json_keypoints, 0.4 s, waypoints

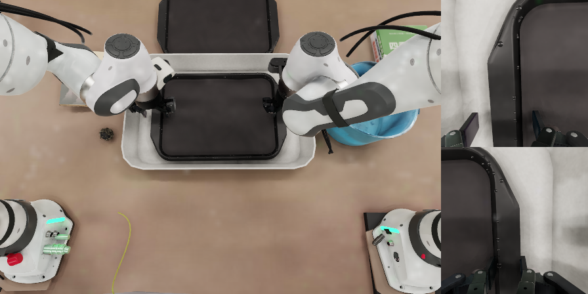R 365 -180 28, 0 0 -100, 4 -100 0, 35. L 354 219 24, -1 2 -100, 3 -100 -2, 70. Camera 1 3 860, 28 1 -96, 2 -100 0
{"right": {"points": [364.2, -180.6, 147.9, 363.6, -152.9, 28.0, 365.5, -207.4, 27.7]}, "left": {"points": [355.1, 217.4, 144.1, 355.5, 174.4, 23.5, 352.7, 264.1, 24.9]}}

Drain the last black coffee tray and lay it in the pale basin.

{"right": {"points": [364.2, -180.6, 147.9, 364.2, -170.1, 27.9, 364.9, -190.1, 27.8]}, "left": {"points": [352.0, 227.7, 206.9, 353.4, 187.2, 86.7, 346.1, 269.3, 87.2]}}
